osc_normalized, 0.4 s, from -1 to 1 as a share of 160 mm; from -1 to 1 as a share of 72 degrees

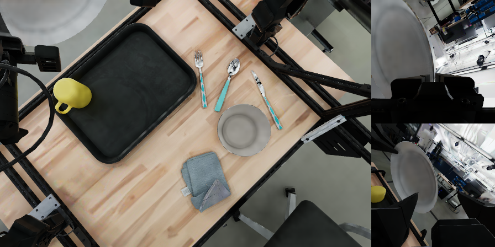R 226 -148 419, 88 46 -15, 45 -65 62, 80. L 262 76 395, 85 -51 -10, 49 72 48, 6. Camera -116 -11 701, 10 -7 -99, -68 -73 -1

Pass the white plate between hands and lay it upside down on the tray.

[0.050, 0.025, -0.008, 0.000, 0.001, -0.005, 0.01, 0.000, 0.000, 0.000, 0.000, 0.000, 0.000, 1.00]
